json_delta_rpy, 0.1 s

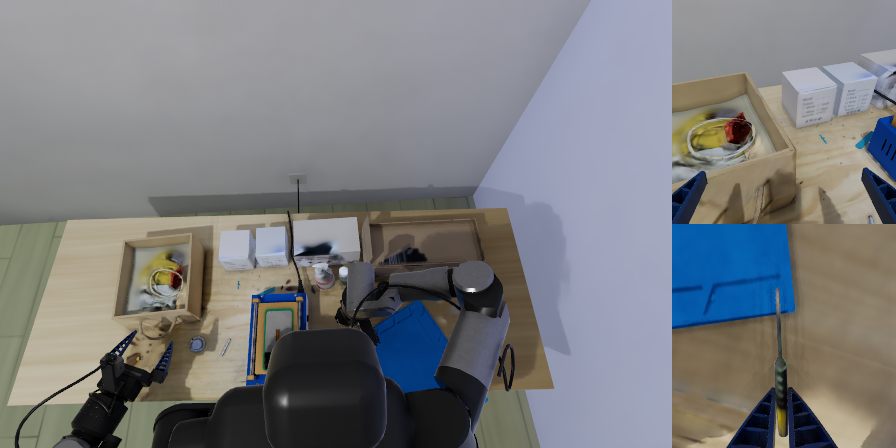R 299 -112 51, 0 1 -100, -35 94 0, 7. L 242 421 196, 91 -34 -25, -34 -94 3, 101. Camera 32 -46 1205, 45 -3 -89, -7 -100 -1

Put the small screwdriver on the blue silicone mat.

{"right": {"position": {"x": -5.4, "y": -8.5, "z": -0.6}, "rotation": {"roll": 0.0, "pitch": -0.2, "yaw": 3.8}, "grip": 0.00}}
